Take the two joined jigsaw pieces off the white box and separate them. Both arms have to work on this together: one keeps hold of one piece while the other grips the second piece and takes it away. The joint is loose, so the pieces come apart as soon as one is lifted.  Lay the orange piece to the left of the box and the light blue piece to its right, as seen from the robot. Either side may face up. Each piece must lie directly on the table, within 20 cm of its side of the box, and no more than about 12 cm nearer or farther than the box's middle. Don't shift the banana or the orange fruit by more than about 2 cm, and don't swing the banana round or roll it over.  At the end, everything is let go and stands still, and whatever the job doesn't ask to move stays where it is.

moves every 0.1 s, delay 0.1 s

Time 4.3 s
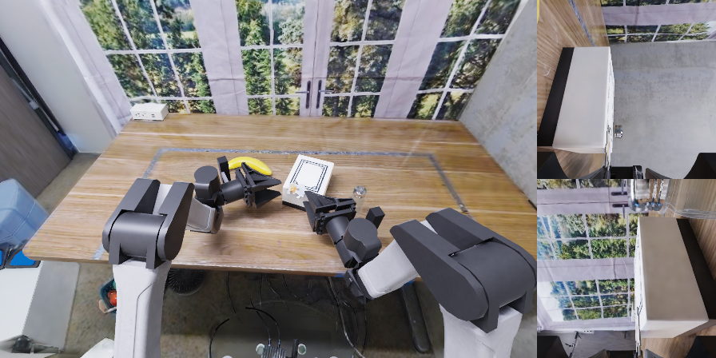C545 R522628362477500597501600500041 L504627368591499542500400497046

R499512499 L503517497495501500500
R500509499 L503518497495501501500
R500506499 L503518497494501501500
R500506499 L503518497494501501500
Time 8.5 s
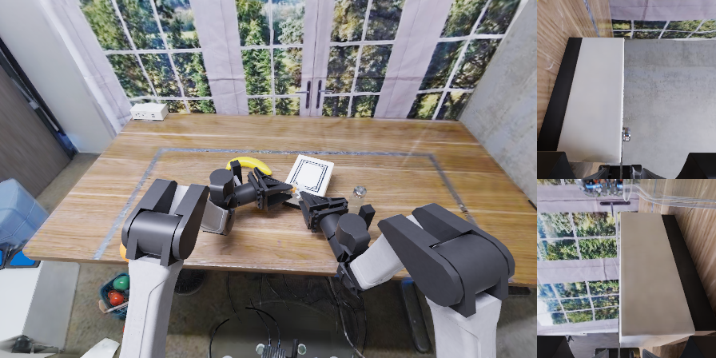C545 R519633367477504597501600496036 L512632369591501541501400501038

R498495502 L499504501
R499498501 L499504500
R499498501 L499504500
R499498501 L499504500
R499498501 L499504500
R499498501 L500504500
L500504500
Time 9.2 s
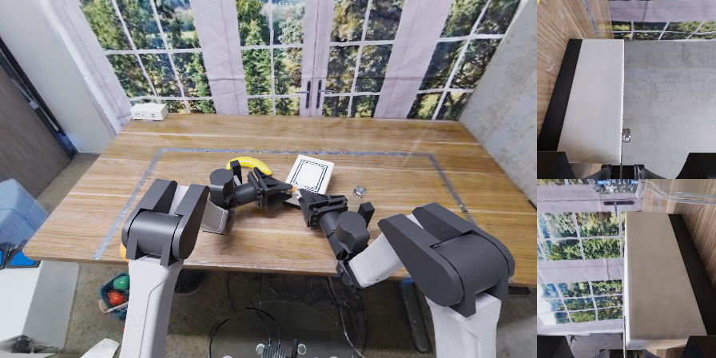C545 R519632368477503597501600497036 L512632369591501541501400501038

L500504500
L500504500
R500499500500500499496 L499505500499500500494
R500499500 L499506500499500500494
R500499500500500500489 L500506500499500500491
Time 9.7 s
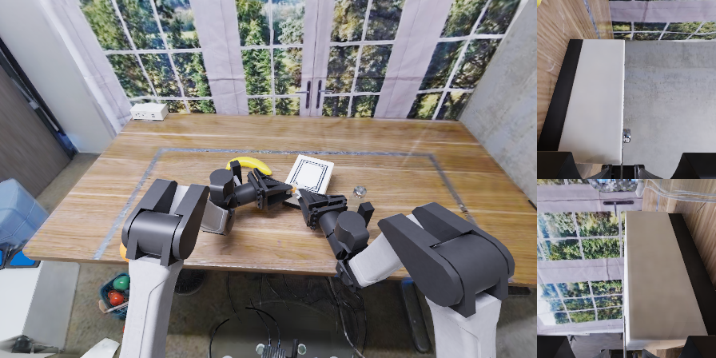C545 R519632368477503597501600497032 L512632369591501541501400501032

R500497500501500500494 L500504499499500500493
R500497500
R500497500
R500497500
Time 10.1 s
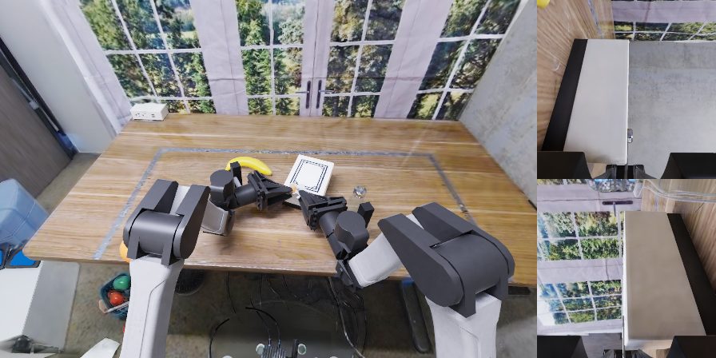C545 R519633368477504597501600497025 L512633369591502541501400502024

R500497500
R500498500
R500498500501500500475 L500501500500500500476
R500498500500500500475 L500501500500500500476
R500498500500500500491 L500501500500500500491
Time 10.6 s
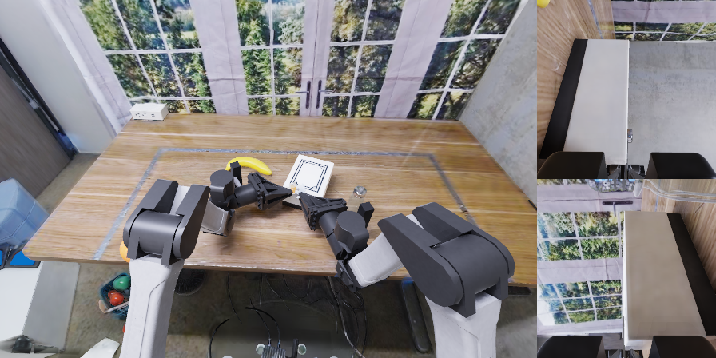C545 R519632368477503597501600497005 L512633369591502542501400502005

L500502499
L500502499
L500502499
R500481499503500500500 L500502499
R500464498505500501500 L500502499
R510466493503501500500 L500502499
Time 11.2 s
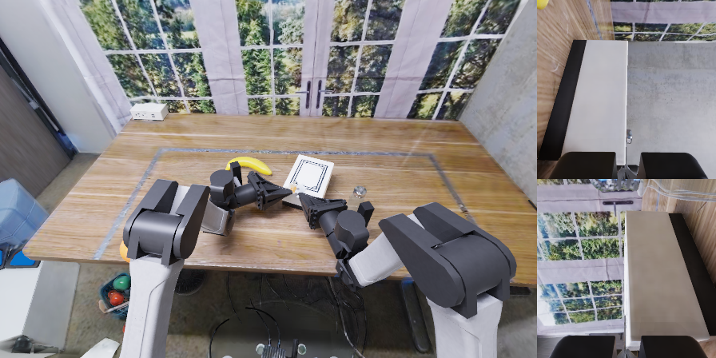C545 R519632368477504597501600496000 L512633369591501542501400502000

R520470488502502500500 L500502499
R529474481500501500500 L493484502503499501500
R536485477497501499500 L487465505505498502500
R541488475496499497500 L480456506504499503500
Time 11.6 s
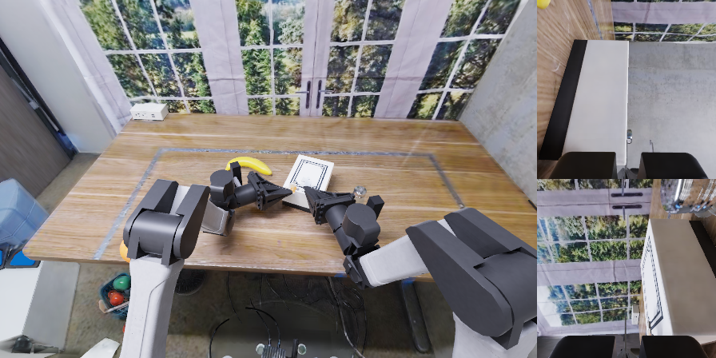C545 R523623365479504598501600496000 L512633369591502542501400503000

R541486473496497496500 L471449508506500505500
R535487474497495497500 L466450511508500505500
R528490476497494497500 L468450512511500505500
R509497486498493498500 L485469507509501503500
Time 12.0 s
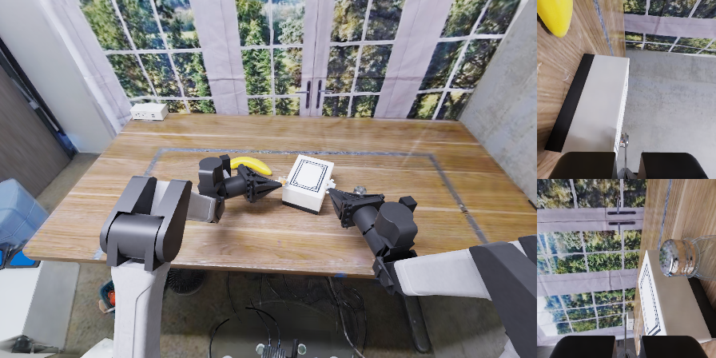C545 R537619360480510597503599490000 L504628373589511544506401512000

R494501496499492499500 L500487502506502502500
R490503498500494499500 L506491498504503501500
R494502499500496499500 L505490498504503501500
R497501500 L505489498504503500500
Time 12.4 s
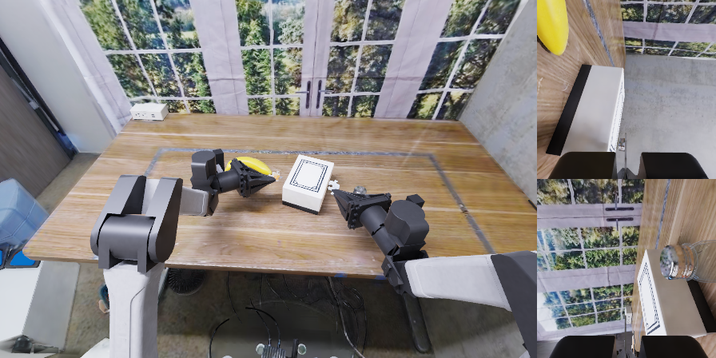C545 R538618358477512596503599488000 L500626375588512545508401511000

R498501501 L504489498504502500500
R498501501 L504489498504502500500
R498500501 L505489498504502500500
R498501500 L504489498504502500500
R498501500 L504490498504502500500
R498501500 L504489498504502500500
R498501501 L504489498504502500500
R498501500 L504490498504502500500
L504490498504502500500
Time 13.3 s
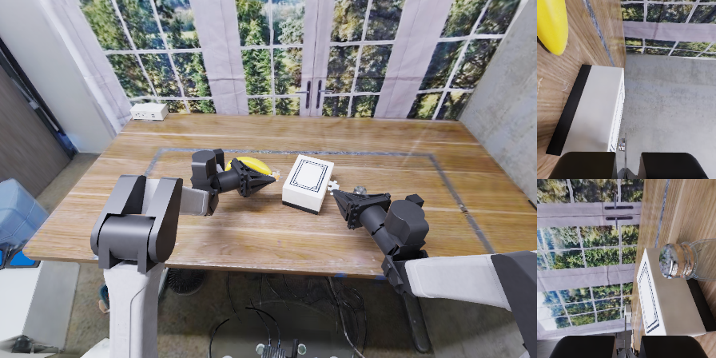C545 R538618358476512596503599488000 L500626375588512545508401511000

L504490498504502500500
L504490498504502500500
R516499490498499498500 L495480500505500504500
R533496479495501496500 L486470503507498507500
R548479476495501496500 L480470506506496511500
R553460477498500495500 L477467509507495514500
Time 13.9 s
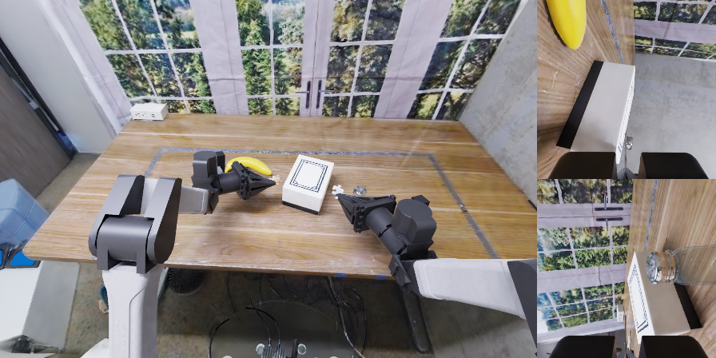C545 R544619356476520595505598480000 L500628374588520543513403518000

R553469480495498495500 L474471513507493516500
R551479485492497494500 L473479514506492518500
R549501492487496494500 L474487514505492518500
R547518497483495494500 L474490514504492519500
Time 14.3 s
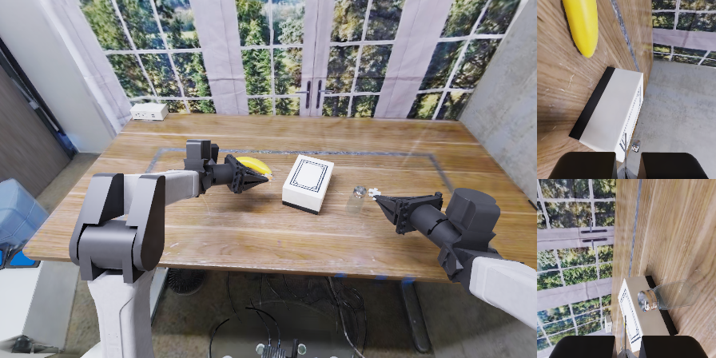C545 R564616350481536591506593464000 L495626375582536544526407527000

R539531507483495493500 L474506514501492519500
R534542514482497492500 L475521515498492520500
R514548520485496492500 L482532513497494520500
R502549525488496492500 L490543511496495520500
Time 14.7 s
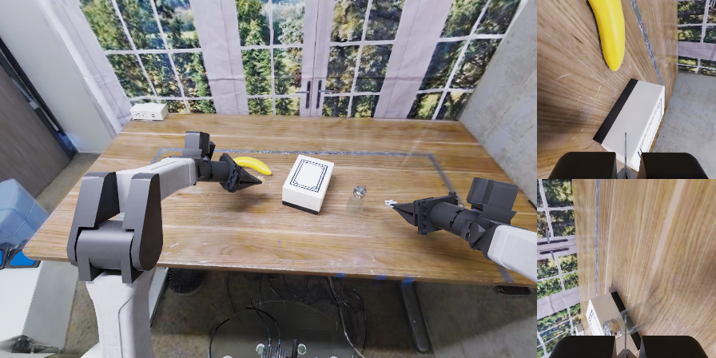C545 R576627352480558579511582443000 L490630376572553544541415534000

R499545525492499494500 L497547512497495515500
R497540524496500495500 L502545514498496511500
R501529519499502496500 L505533513500497507500
R503521515500503497500 L504523512501498504500
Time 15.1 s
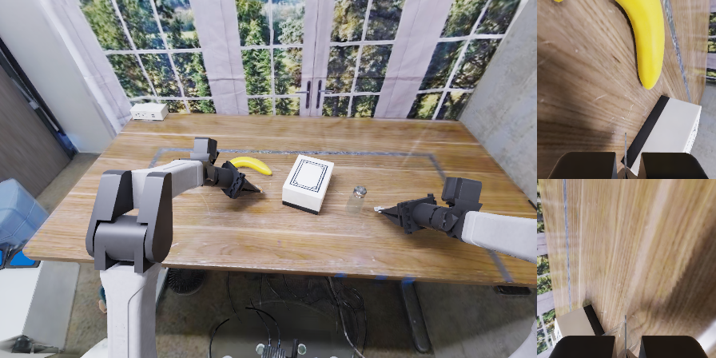C545 R575642360480565573516576437000 L489644379563564544550423540000

R500511507499501499500 L500512507500498503500
R497506502499500501500 L498507503
R498502501 L498503502
R498501501 L499503502
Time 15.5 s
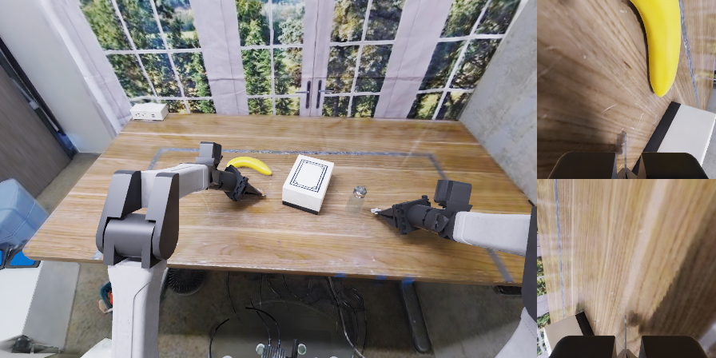C545 R575646362481566573517575436000 L490648380561565545551424540000

R498501501 L499503502
R498501501 L499503502
R498501501 L499503502
R498501500 L499502502
L499502501
L500502501
hold
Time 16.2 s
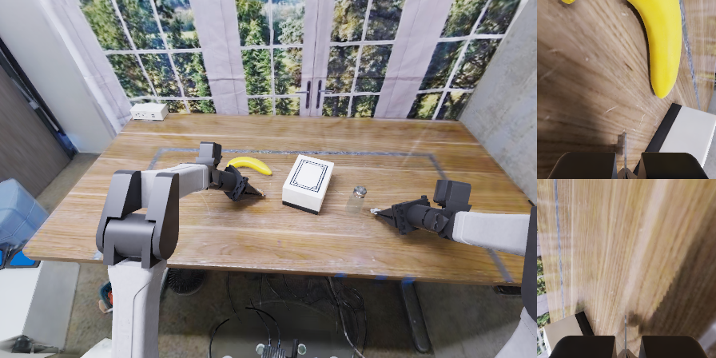C545 R575646362480566573517575436000 L490648381561566545552424540000

hold
R498510492497501502514 L499510493496500500514
R496518483494500502513 L497518485493500501513
R502508480497501501523 L491504485497500500523
R508496478500502499509 L484490486500500499509
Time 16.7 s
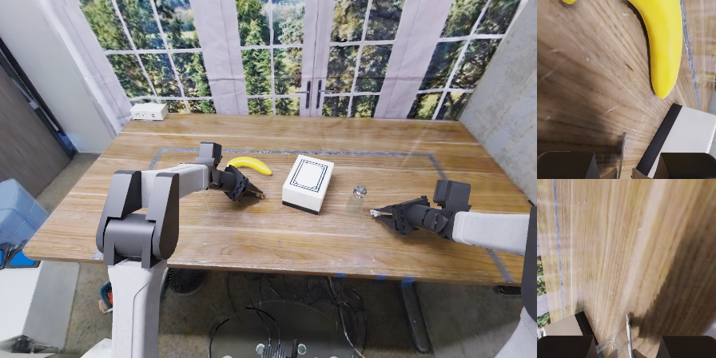C545 R574647361480566572517575436017 L490648380560566545552425541018

R509489475501501499514 L480484483501500498515
R511479475503501498507 L477477481502500499508
R511473472502500498511 L475468480502501499511
R508471469501500498506 L476461479502501499505
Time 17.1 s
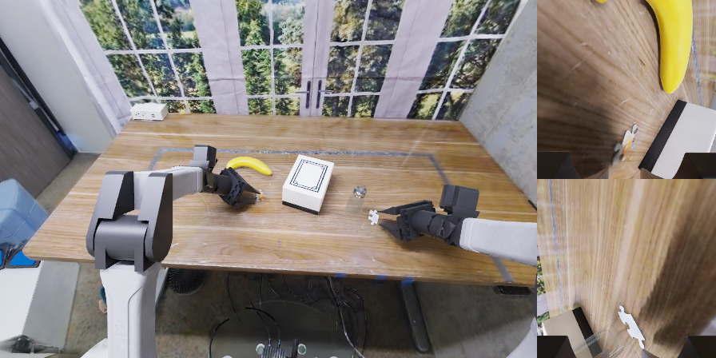C545 R576644356480567572515574435035 L486648377560567544552426542035

R509457479504499497500 L482444487506502498500
R511444491507499496500 L486430496509502498500
R505464498505499498500 L495455499506502499500
R501484504504498499500 L502480503504501500500
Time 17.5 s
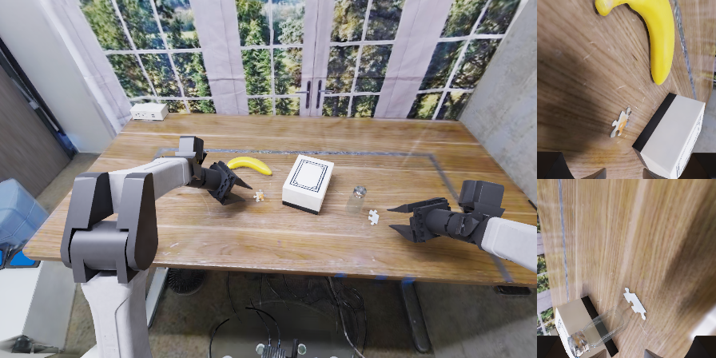C545 R577634350480567571515574434040 L481637374560567544552426543040

R499498500 L502493499
L500495497
R501501498 L500495498
R502501498 L500495498
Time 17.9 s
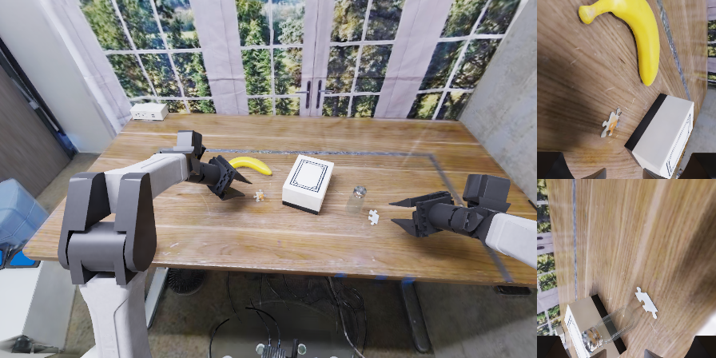C545 R577631351479566573516575436040 L481635375560566545552425541040

R502501498 L500495498
R502501498 L500495498
R502501498 L499495498
R502501498 L500495498
R501501498 L500495498
L499495498
L499495498
L500495498
L500495498
L500495498
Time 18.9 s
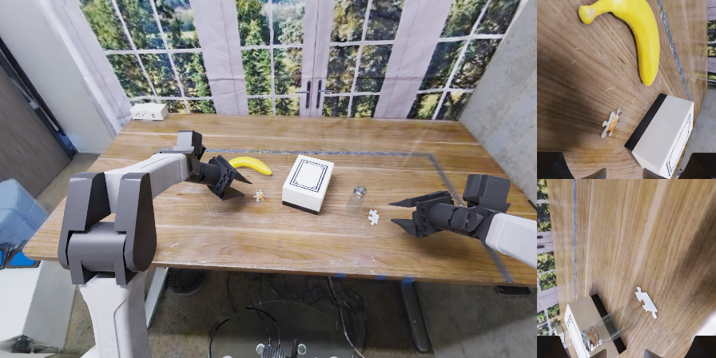C545 R577631351479566573516575436040 L481635375560566545552425541040

L499495498
L500495498
L500495498
L500495498
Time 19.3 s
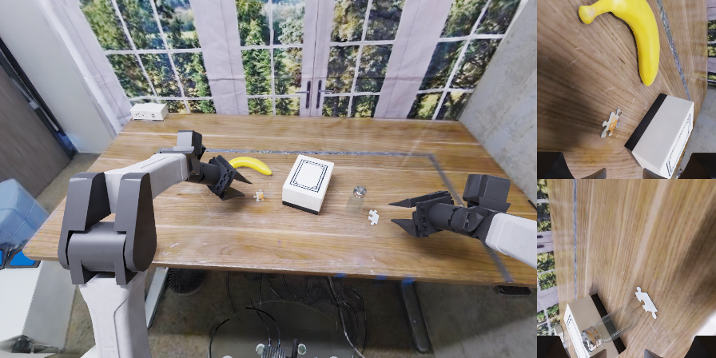C545 R577631351479566573517575436040 L481635375560566545552425541040

L500495498
L500495498
L500495498
L500495498
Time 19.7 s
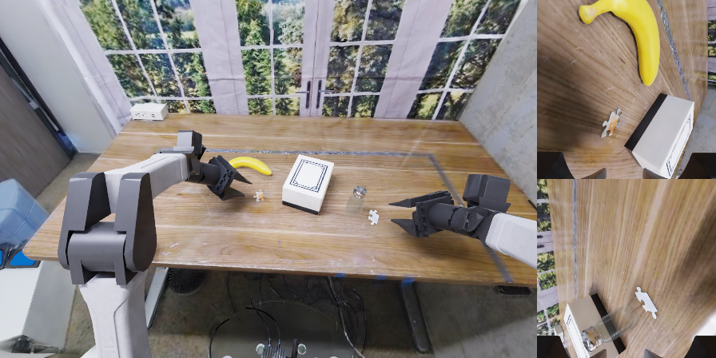C545 R577631351479566573517575436040 L481635374560566545552425542040

L499495498
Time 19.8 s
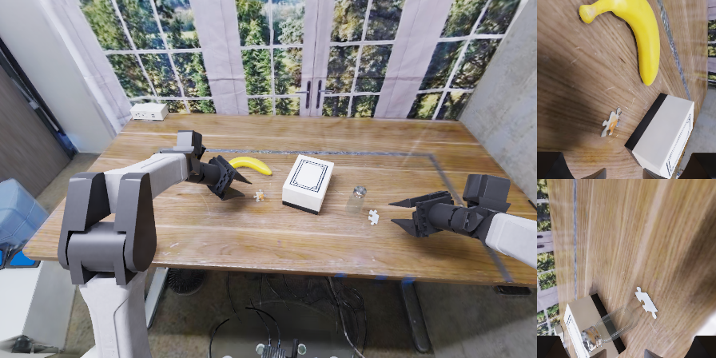C545 R577631351479566573517575436040 L481635374560566545552425542040

done
